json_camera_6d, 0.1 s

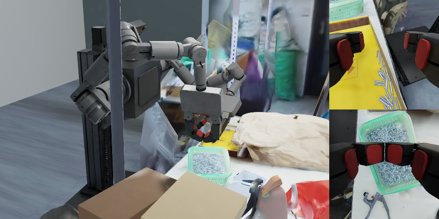R 181 146 1762, 11 81 57, 92 12 -36, 1. L 209 141 2092, -54 73 -42, -75 -18 64, 106. Base. Head 0 30. Camera 884, 0 -94 -34
{"right": {"position": [0.181, 0.146, 1.762], "rotation": [0.363, -0.573, 0.735, 0.925, 0.125, -0.359], "gripper": 0.001}, "left": {"position": [0.209, 0.141, 2.092], "rotation": [-0.394, -0.660, -0.640, -0.746, -0.177, 0.642], "gripper": 0.106}, "base": [0.000, 0.000, 0.000], "head": [0.000, 0.524]}

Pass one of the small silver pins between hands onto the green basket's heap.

{"right": {"position": [0.181, 0.146, 1.761], "rotation": [0.362, -0.573, 0.735, 0.925, 0.125, -0.359], "gripper": 0.000}, "left": {"position": [0.210, 0.144, 2.093], "rotation": [-0.386, -0.654, -0.651, -0.749, -0.190, 0.635], "gripper": 0.106}, "base": [0.000, 0.000, 0.000], "head": [0.000, 0.524]}
